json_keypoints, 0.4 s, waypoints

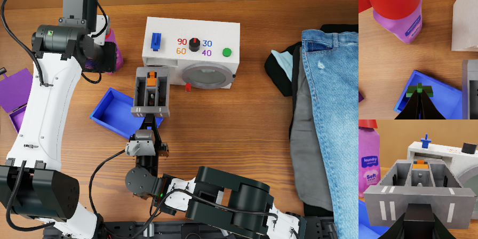R 286 101 135, 100 -5 0, -5 -99 11, 20. L 413 213 232, 40 0 -92, -7 -100 -2, 3. Camera 28 28 894, 33 -1 -95, -2 -100 0
{"right": {"points": [166.1, 107.3, 135.8, 287.0, 120.6, 133.1, 284.9, 81.0, 137.4]}, "left": {"points": [365.4, 213.8, 341.7, 412.3, 202.0, 231.3, 413.8, 224.6, 231.8]}}

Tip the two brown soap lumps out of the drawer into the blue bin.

{"right": {"points": [154.6, 86.8, 139.2, 273.9, 102.5, 137.5, 274.9, 82.6, 139.0]}, "left": {"points": [358.9, 266.1, 334.9, 406.0, 251.3, 225.1, 408.1, 271.1, 225.1]}}
